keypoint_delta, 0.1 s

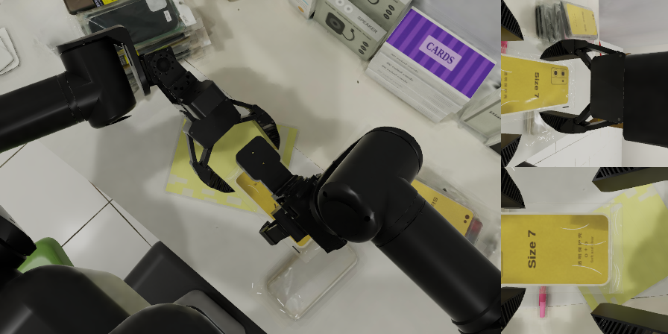R 66 901 66, -9 99 8, 71 0 70, 82. L 15 863 117, 64 40 -65, -71 0 -70, 94. Camera 1025, 0 99 15, 100 0 0

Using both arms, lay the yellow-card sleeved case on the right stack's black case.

R500500499512500510489500489 L501500501499500500500500499
